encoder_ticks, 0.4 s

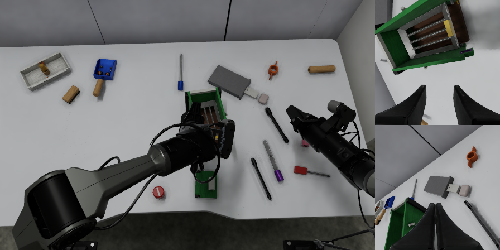R joints -16 85 -25 -57 -45 73, 351 -265 154, 85 39 -36, 4 -73 -68, 0. L joints -56 111 -83 34 60 28, 306 2 136, 45 10 -89, -88 17 -43, 35. Camera 9 2 853, 40 0 -92, -1 -100 -1
1860,3019,1769,1399,1541,2882,0,1407,3315,1101,2438,2729,2370,35

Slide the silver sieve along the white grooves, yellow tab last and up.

2015,3077,1791,1566,1517,2914,0,1430,3288,1138,2435,2712,2221,34
